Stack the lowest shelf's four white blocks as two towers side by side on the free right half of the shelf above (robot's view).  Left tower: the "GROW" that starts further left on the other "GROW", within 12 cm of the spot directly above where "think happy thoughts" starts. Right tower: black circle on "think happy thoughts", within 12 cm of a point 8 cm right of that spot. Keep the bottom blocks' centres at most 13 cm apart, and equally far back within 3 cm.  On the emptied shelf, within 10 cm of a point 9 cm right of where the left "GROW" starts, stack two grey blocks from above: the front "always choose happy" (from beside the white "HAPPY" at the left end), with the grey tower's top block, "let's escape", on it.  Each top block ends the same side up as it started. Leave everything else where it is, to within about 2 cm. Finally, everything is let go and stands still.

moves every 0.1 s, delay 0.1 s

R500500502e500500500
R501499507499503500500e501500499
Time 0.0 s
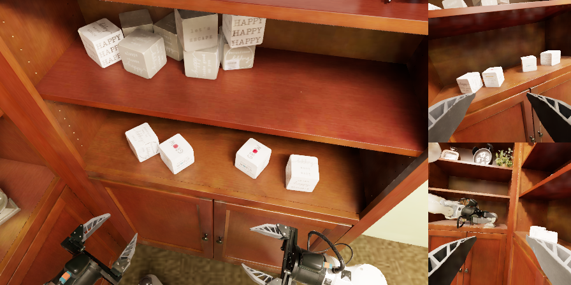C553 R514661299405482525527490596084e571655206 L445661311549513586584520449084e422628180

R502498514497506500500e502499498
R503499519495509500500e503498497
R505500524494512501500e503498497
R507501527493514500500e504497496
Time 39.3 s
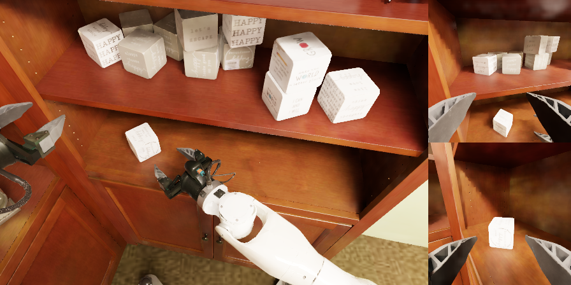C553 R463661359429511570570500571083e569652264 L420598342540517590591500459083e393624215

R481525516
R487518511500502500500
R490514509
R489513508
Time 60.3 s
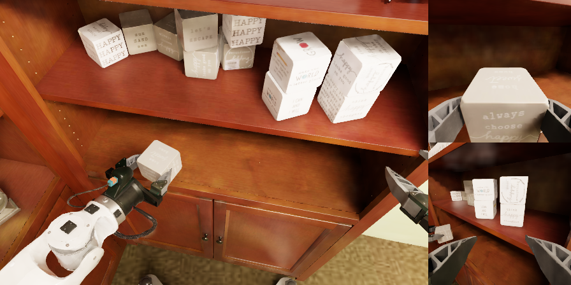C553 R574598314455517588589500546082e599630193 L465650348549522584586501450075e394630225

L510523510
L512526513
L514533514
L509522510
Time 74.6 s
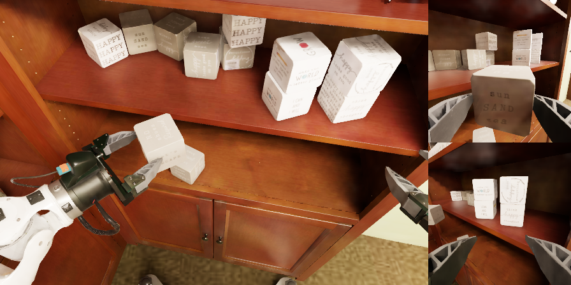C553 R574598314455517588589500546082e599630193 L467615333574503567567501426080e396630216

L502524503498496500490
L501529508499494500490
L502537510498493500490
L501525507499495500490
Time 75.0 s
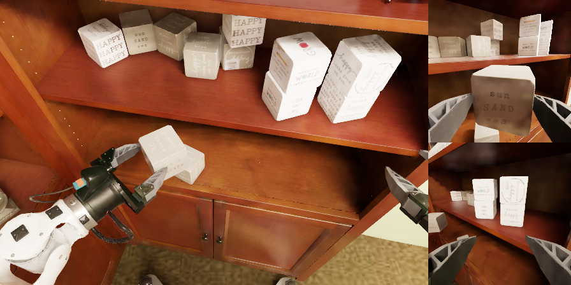C553 R574598314455517588589500546082e599630193 L467628336567505574574500433080e398633213

L503522510499496500490
L503526516500495500490
L504533519499494500490
L503522513499496500490
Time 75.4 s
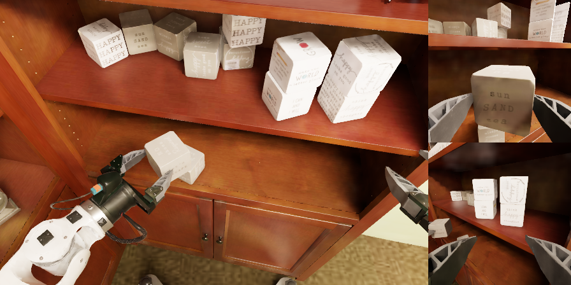C553 R574598314455517588589500546082e599630193 L468638341561506579579500439080e401636216

L504519514499497500490
L505522521500495501490
L506528524499494500490
L505517515500497500490
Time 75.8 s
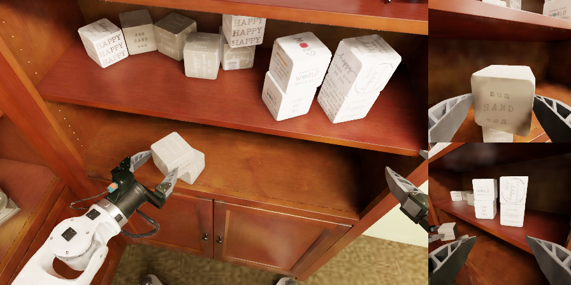C553 R574598314455517588589500546082e599630193 L469646348556507582583500444080e404641220

L506514518500497500490
L507515523500496500490
L509517522499497500490
L509512519
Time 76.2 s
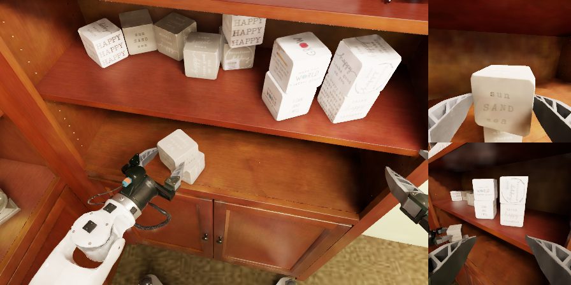C553 R574598314455517588589500546082e599630193 L472654356551508585586500448080e409647227

L509506517
L508504515
L507503512
L505502507
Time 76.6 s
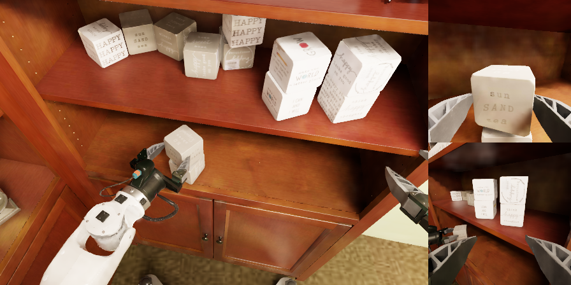C553 R574598314455517588589500546082e599630193 L474656362551508586586500449080e412649232

L503504503
L502506501
L502507500
L503507500
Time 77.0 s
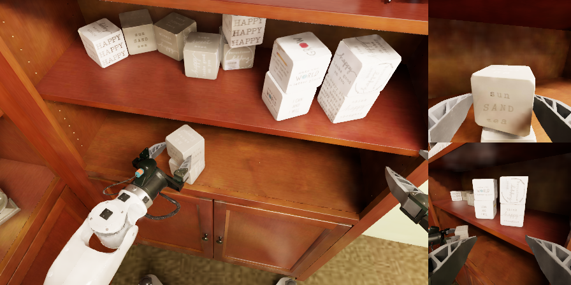C553 R574598314455517588589500546082e599630193 L474658363551508586586500449080e413650234

L503507500
L503506500
L502504500
L502503500
